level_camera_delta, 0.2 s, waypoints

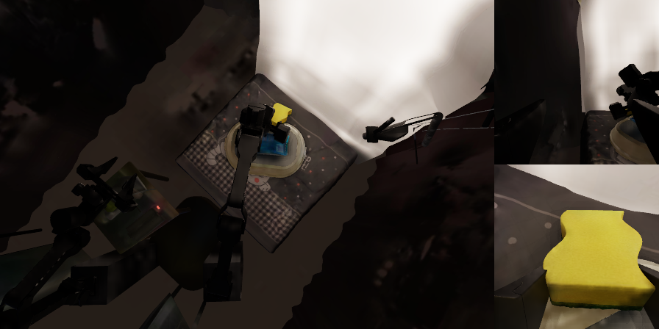R 90 1057 296, 46 73 51, 86 -21 -47, 59. L -356 821 87, 65 -9 76, 76 4 -64, 70. Camera 1119, 0 99 12, 100 0 0

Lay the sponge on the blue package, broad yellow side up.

R496484496503499499495 L500500500500500500500
